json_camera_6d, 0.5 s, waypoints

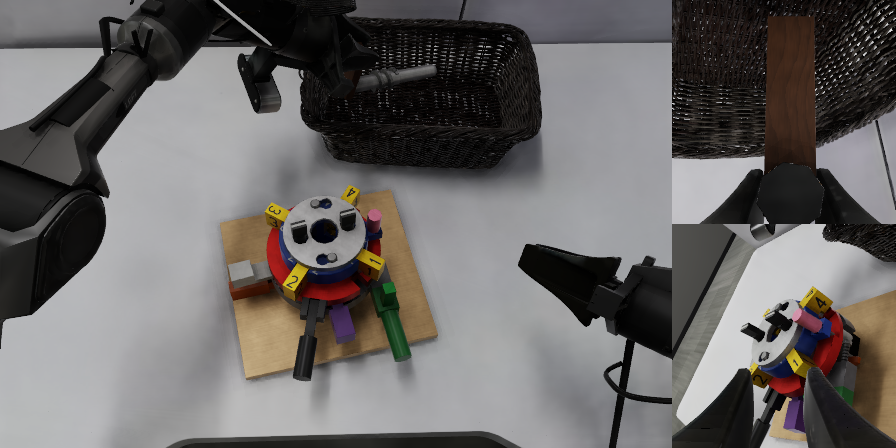R 175 30 550, -78 -38 50, 53 2 84, 23. L 29 -196 727, 68 2 73, -35 -87 35, 20. Camera 698, 1 -50 -87
{"right": {"position": [0.175, 0.030, 0.550], "rotation": [0.329, -0.926, -0.186, 0.535, 0.020, 0.845], "gripper": 0.023}, "left": {"position": [0.029, -0.196, 0.727], "rotation": [-0.642, 0.488, 0.591, -0.346, -0.873, 0.345], "gripper": 0.020}}

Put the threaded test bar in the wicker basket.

{"right": {"position": [0.175, 0.030, 0.550], "rotation": [0.328, -0.926, -0.188, 0.536, 0.019, 0.844], "gripper": 0.024}, "left": {"position": [0.024, -0.178, 0.765], "rotation": [-0.637, 0.500, 0.587, -0.354, -0.866, 0.353], "gripper": 0.000}}
